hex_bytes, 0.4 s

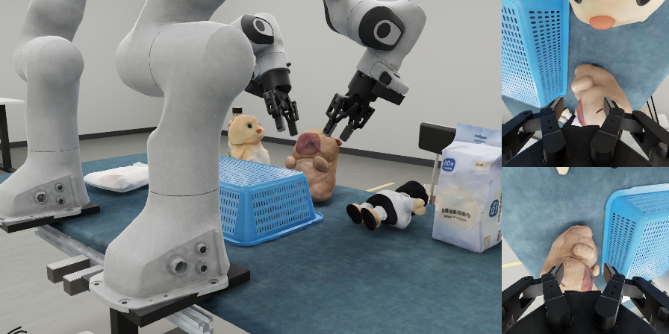R 212 163 1151, -46 88 15, -72 -27 -64, 59. L 97 165 1248, 20 87 -44, 56 27 78, 59. Camera 342, 0 21 98, 100 0 0

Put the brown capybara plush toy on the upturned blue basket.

7CE7177DB7D38077844DC7B98F27E28248058764D6
